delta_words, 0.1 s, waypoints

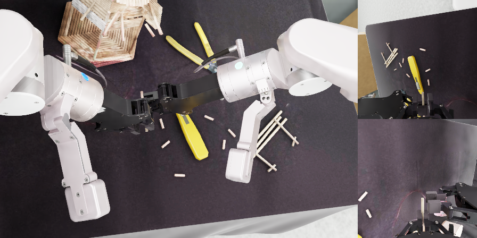R 155 615 278, -70 71 -10, -70 -70 -10, 3. L 144 602 245, 70 71 10, -70 71 -10, 18. Camera 709, 30 87 38, 95 -32 0

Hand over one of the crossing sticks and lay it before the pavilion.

R near 1 tipaway 0 close 3 L right 10 down 12 away 2 tipaway 0
